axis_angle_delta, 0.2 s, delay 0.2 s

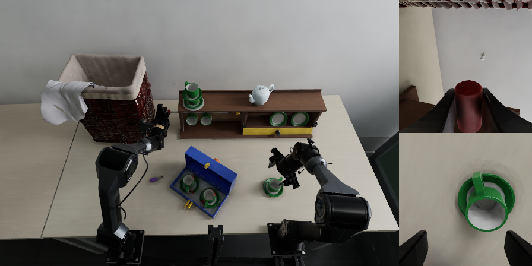R 221 -292 106, 6 17 -98, -93 -36 -12, 72. L 526 162 150, 95 -9 -31, 31 -2 95, 23. Camera -158 4 998, 55 0 -83, -3 -100 -3

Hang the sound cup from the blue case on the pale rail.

right position: -1.3 -1.2 -0.9; rotation: -0.03 0.91 -0.41 7.4; gripper: 7.2
left position: 0.0 1.2 0.0; rotation: 0.23 -0.23 0.95 1.7; gripper: 1.2
